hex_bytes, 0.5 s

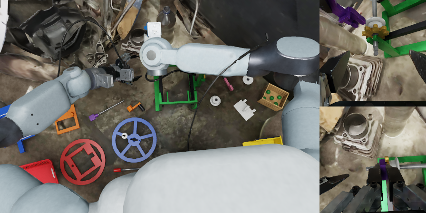R -22 936 437, -4 89 46, 100 1 6, 7. L -81 991 389, 67 60 44, 4 55 -83, 80. Camera 1194, 0 98 22, 100 0 0

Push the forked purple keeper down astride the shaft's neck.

7D27EA8CE800800800FFF80A7E87F680080080034D
